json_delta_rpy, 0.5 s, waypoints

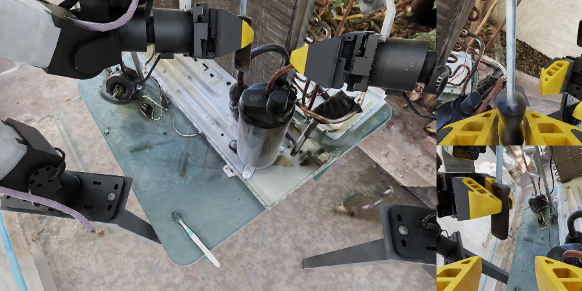R 196 -60 447, 35 90 -27, 70 -44 -56, 42. L 235 30 443, 32 -90 -29, -65 -43 62, 18. Camera -89 7 722, 44 12 -89, 13 -99 -7

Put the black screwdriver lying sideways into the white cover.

{"right": {"position": {"x": -4.7, "y": 17.0, "z": 14.6}, "rotation": {"roll": 3.3, "pitch": -0.8, "yaw": -3.6}, "grip": 0.45}, "left": {"position": {"x": -5.5, "y": -16.2, "z": 31.8}, "rotation": {"roll": -6.0, "pitch": 2.6, "yaw": 5.8}, "grip": 0.00}}
